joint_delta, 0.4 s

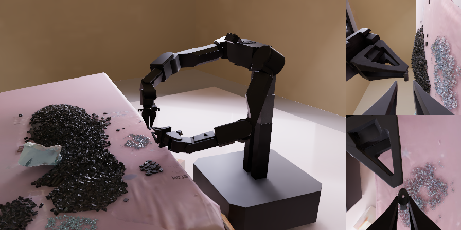R joints -76 9 95 -50 -63 44 46, 553 13 96, 8 33 -94, 100 -1 8, 15. L joints 32 -17 -39 54 -54 23 47, 543 51 85, 41 -90 12, 9 -9 -99, 23. Camera 1043 1681 791, -33 -88 -34, -94 35 0

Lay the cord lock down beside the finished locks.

R501472501495494443546485 L431418516600528500505501
